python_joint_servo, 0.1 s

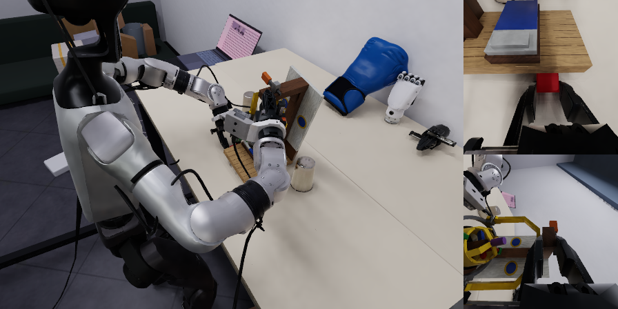R joints -36 -59 23 7 -15 -47 -4, 329 -80 258, 47 86 21, 1 -24 97, 18. L joints -68 42 -79 35 -41 3 -52, 324 59 13, 3 -64 -77, -100 -4 -1, 32. Camera -11 -546 585, 36 67 -65, 88 -48 -1
right.servo_j([-0.627, -1.037, 0.402, 0.119, -0.266, -0.824, -0.068])
right.gripper.move(0.018)
left.servo_j([-1.191, 0.736, -1.379, 0.605, -0.714, 0.055, -0.900])
left.gripper.move(0.032)

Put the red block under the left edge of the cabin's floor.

right.servo_j([-0.633, -1.037, 0.406, 0.098, -0.265, -0.799, -0.053])
right.gripper.move(0.000)
left.gripper.move(0.000)
